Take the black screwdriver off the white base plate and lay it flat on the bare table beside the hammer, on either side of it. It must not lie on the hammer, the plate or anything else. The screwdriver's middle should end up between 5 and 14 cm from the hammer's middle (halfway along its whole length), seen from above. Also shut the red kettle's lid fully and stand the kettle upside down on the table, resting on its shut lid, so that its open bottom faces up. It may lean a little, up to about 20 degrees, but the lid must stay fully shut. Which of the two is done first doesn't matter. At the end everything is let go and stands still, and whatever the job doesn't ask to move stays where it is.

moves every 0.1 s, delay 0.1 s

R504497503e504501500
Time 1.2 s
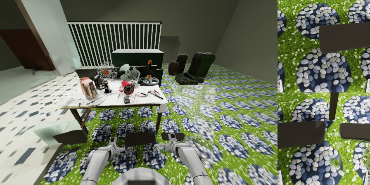C533 R568711350501585552600499501119e557609230 L454715344503587549600498498119e441608227 E500533

R516488510503498501500e517502501
R530473522506495503500e534502501
R541455532509492503500e550501503
R544437538511489503500e561496505
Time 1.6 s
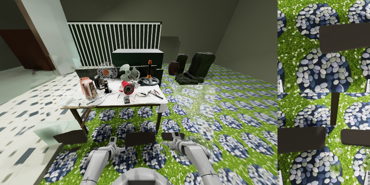C533 R575705355495583556600502506119e566609230 L454715344503587549600498498119e441608227 E500533

R540418542513485502500e569490508
R529404540513482502500e572482511
R513396532512479501500e570474513
R499396521511477499500e565468514
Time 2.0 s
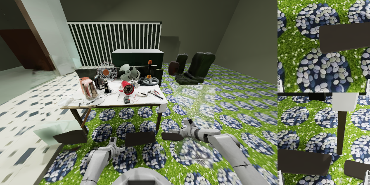C533 R587671370476572566596506528119e592604233 L454715344503587549600498498119e441608227 E500533

R486405510509477499500e556465514
R480421500506479498500e545466513
R480441495504483498500e533472511
R486465496502489498500e519482507
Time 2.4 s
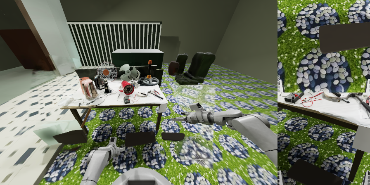C533 R581636372457565563583502556119e612592238 L454715344503587549600498498119e441608227 E500533

R494485499501496499500e508492503
R498494501
R500498501
hold
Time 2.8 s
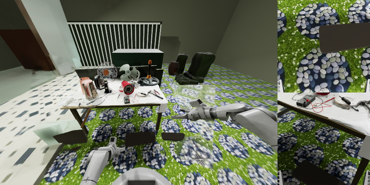C533 R579630372453565560579500561119e617588240 L454715344503587549600498498119e440608227 E500533

hold
L498496506501501502500e498500502
L491485522505504506500e491499508
L483469545510509512500e481498515
L476451565516513519500e472496523
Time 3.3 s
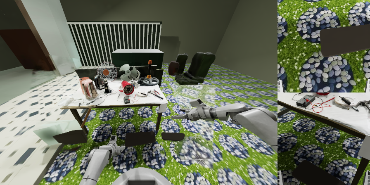C533 R579630372453565561579500561119e617588240 L453712349501585552600503493119e438608230 E500533

L476434579520517524500e465492529
L480420583523519527500e459487535
L489408582525521528500e455481538
L499404574526523530500e454475538
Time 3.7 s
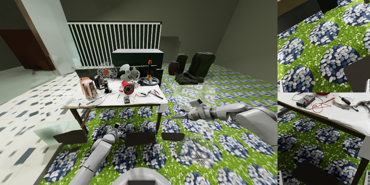C533 R579630372453564561579500561119e617588240 L448685379492565575588540475119e424604241 E500533

L509405561526524530500e454469538
L516412544524524529500e455463534
L519424527522524528500e457458530
L517439512520523526500e461455525
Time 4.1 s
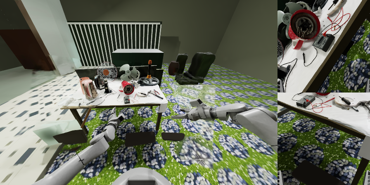C533 R579630372453564561579500561119e617588240 L455651399502534594553579470119e407592255 E500533

L512454500516521523500e465455519
L506467492512518520500e470456514
L501477488510515517500e476460510
L496485487507512514500e481466506
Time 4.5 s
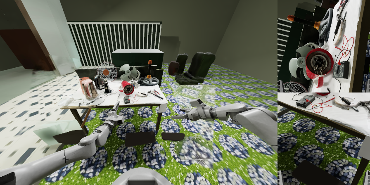C533 R579630372453564561579500561119e617588240 L461636397522518596519596478119e394576262 E500533

L494489489505509510500e486474502
L496492493503505505500e492484501
L499496497501502502500e497493501
L501497500
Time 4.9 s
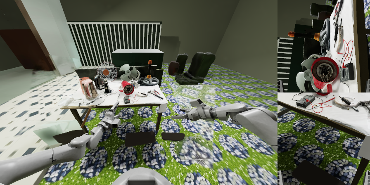C533 R579630372453564561579500561119e617588240 L460634393530516594505598482119e389567264 E500533

L501498500
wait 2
L502499500
hold
B505499501
B509497502
B514496503
B518494503
B520493503
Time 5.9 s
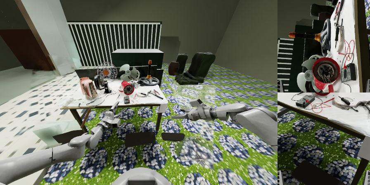C533 R579630372453564561579500561119e617588240 L460633393530516594505598482119e389566264 E500533

B521492503
B522492503
B522492503
B522492503
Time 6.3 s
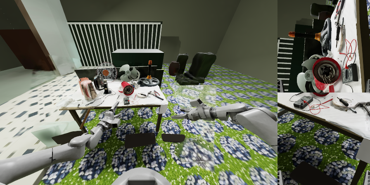C533 R576631373454564561580500560119e613589240 L457634394531516594504598482119e386567266 E500533

B522492504
B521493504
B521493504
B521492503
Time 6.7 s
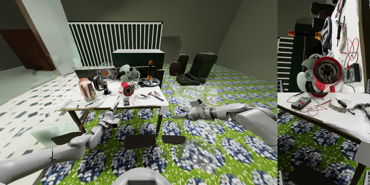C533 R576631374453564560579500562119e616589242 L457634394529516594505598482119e388567263 E500533

B521492503
B522492503
B522492504
B522492504
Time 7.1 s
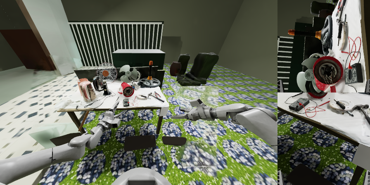C533 R574626374453564560579500561119e613584242 L456629395530516594505598482119e385562265 E500533

B522492504
B522492503
B521492503
B521492503
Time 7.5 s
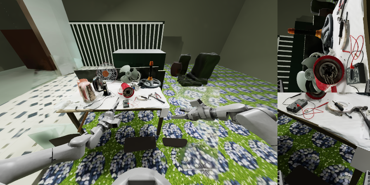C533 R577632373453564561579500561119e615591241 L458635394530516594505598482119e388568264 E500533

B521492504
B521492504
B522492504
B522492503
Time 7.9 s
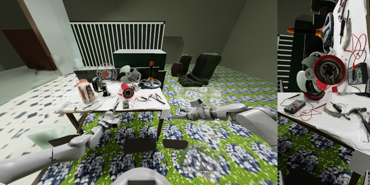C533 R576631374454564561580500561119e614589242 L458633396531516594504598482119e386567267 E500533

B522492503
B522492503
B521492504
B521492504
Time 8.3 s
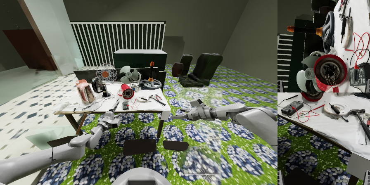C533 R576632375453564560579500561119e614591243 L457635396530516594505598482119e387568266 E500533

B521492504
B521493503
B522493503
B522492503
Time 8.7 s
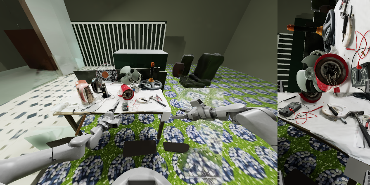C533 R576631373454564561579500561119e614589241 L458634395530516594504598482119e387567265 E500533

B522492504
B522492504
B522492504
B521492503
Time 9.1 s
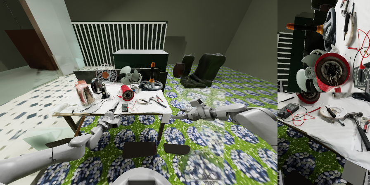C533 R574632375453564561579500561119e612590242 L456635396530516594504598482119e385568267 E500533

B521492503
B521492503
B521492504
B521492504
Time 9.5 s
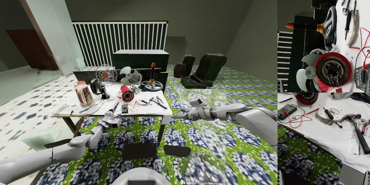C533 R578634373453564560579500561119e617592241 L460637393530516594505598482119e390570263 E500533

B522492504
B522492504
B522492503
B522492503
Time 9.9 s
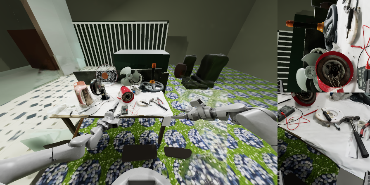C533 R576631374452564560578500562119e616590242 L456634393529516594505598482119e388567263 E500533

B521492503
B521492504
B521492504
B521492504
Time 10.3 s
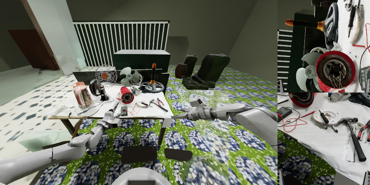C533 R573628371454564561580500560119e610587238 L454631393531516594504598482119e382564264 E500533

B521492504
B521492503
B522492503
B522492503
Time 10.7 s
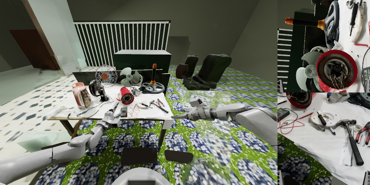C532 R576631376453564560579500561119e615589244 L457634397530516594505598482119e387567267 E500533

B522492503
B522492504
B521492504
B521492504
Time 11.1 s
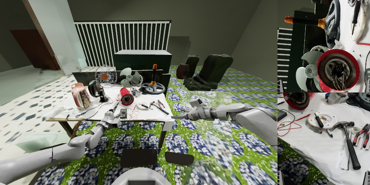C532 R582630372453564560579500562119e621588240 L463633392529516594505598482119e393566261 E500533

B521492503
B521492503
B521492503
B521492504
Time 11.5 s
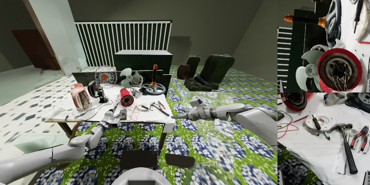C532 R573630375453564560579500562119e612588244 L454633395529516594505598482119e385566264 E500533

B521492504
B522492504
B522492503
B522492503
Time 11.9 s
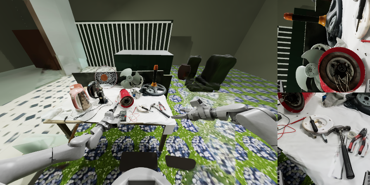C532 R572629376454564561580500561119e609587243 L453632397531516594504598482119e382565268 E500533

B522492503
B521492504
B521492504
B521492504
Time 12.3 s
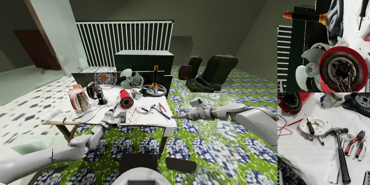C532 R576631375454564561580500561119e613589242 L457634396531516594504598482119e386567267 E500533

B521492503
B521492503
B521492503
B521492504
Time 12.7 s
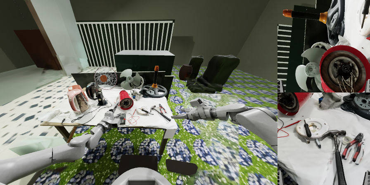C533 R576630376454564561580500560119e613588244 L457633399531516594504598482119e385566270 E500533

B522492504
B522492504
B522492503
B521492503
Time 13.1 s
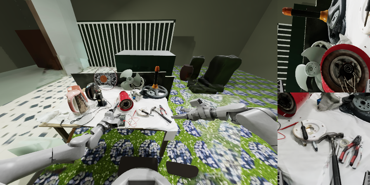C533 R576632374453564560579500561119e614591242 L457635395530516594505598482119e387569265 E500533

B521492503
B521492504
B521492504
B521492504
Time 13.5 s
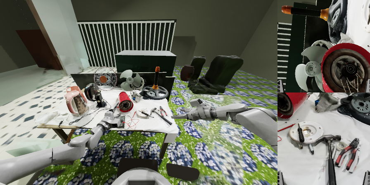C533 R581630372453564560579500561119e620588240 L463633392530516594505598482119e393566263 E500533

B521492503
B521492503
B521492503
B522492504
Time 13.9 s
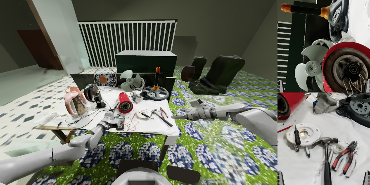C533 R576632375452564559578500563119e617590243 L457635393528516595505598482119e389568262 E500533

B522492504
B517493503
B512495502
B507496501
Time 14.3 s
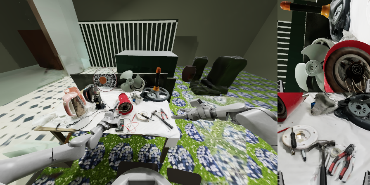C533 R576633378453564560579500561119e615591245 L457636398530516594505598482119e387569268 E500533

hold
hold
hold
hold
R500500500500500500460 L502501505500500500460
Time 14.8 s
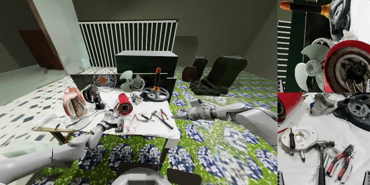C533 R576633377453564560579500561119e615591245 L457636397530516594505598482119e387569268 E500533

R500500500500500500460 L503502511500500500460
R500500500500500500460 L503503514500500500460
R500500500500500500470 L503502515501500500460
R500500500500500500480 L504502515501499500460
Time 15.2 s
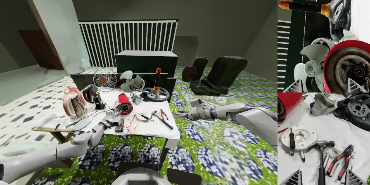C533 R576633377453564560579500561056e615591245 L458637401530516594505598482053e389571270 E500533

L504502515500499500481
L503502515500499500495
L503502515
L504502514
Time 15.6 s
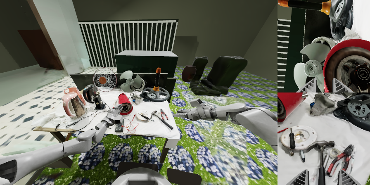C533 R576633377453564560579500561043e615591245 L460638407529515595505598482022e392574273 E500533

L504501514
L504502514
L504502512
L503501511
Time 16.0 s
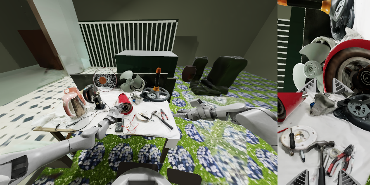C533 R576633377453564560579500561043e615591245 L461639412528515595505598482022e395576276 E500533

L503501510
L503501509
L503501508
L502501507
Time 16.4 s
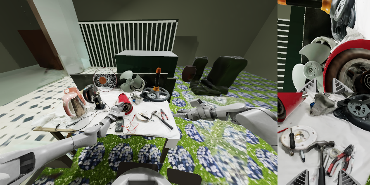C533 R576633377453564560579500561043e615591245 L462639416528515595505598483022e397577278 E500533

L502501506
L501501506
L501501506
L501501505
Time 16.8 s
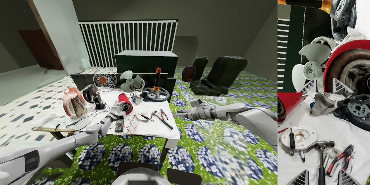C533 R576633377453564560579500561043e615591245 L463639419528515595505598483022e398578280 E500533

L502501504
L501501504
L501501504
L501501503
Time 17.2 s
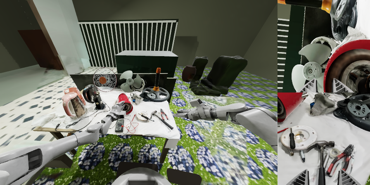C533 R576633377453564560579500561043e615591245 L463640420528515595505598483022e399578281 E500533

L501501503
L501501503
L501501503
L500501502
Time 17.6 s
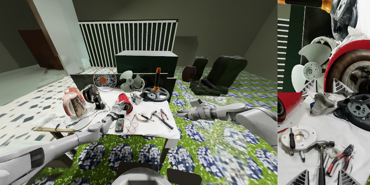C533 R576633377453564560579500561043e615591245 L464640422528515595505598483022e400578282 E500533

L500501502
L501502503
L501502503
L501501502
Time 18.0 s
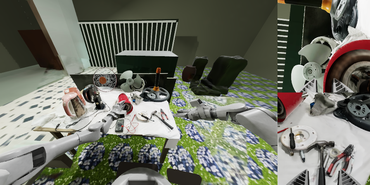C533 R576633377453564560579500561043e615591245 L464640423528515595505598483022e401579283 E500533

L500501502
L500501503
L500501502
hold
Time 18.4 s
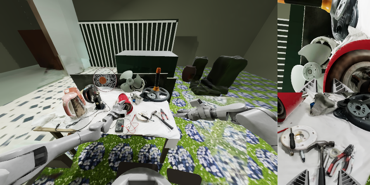C533 R576633377453564560579500561043e615591245 L464640423528515595505598483022e401579283 E500533

hold
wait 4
L500500500500500500478
L500500500500500500478
hold
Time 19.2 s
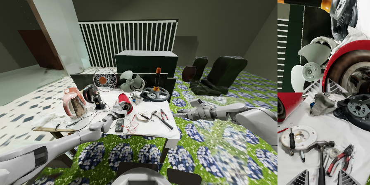C533 R576633377453564560579500561043e615591245 L464640423529515595505598482005e401579283 E500533

hold
hold
L500493500
L500487500
L499483501
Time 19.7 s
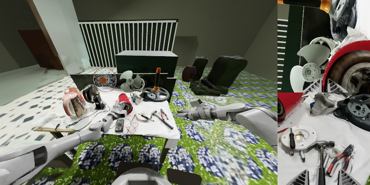C533 R576633377453564560579500561043e615591245 L465640423529516594505598482005e401578283 E500533

L497481502
L497480502
L498479502
L498481502
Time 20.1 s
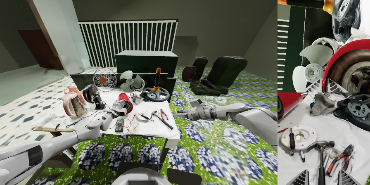C533 R576633377453564560579500561043e615591245 L465635423529517594505598481005e399576282 E500533

L498487503
L498491503
L498493503
L498493503
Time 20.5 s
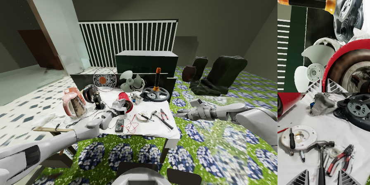C533 R576633377453564560579500561043e615591245 L465632423529517594504598481005e397575282 E500533

L498493503
L498493502
L499495501
L500497501
L500498501
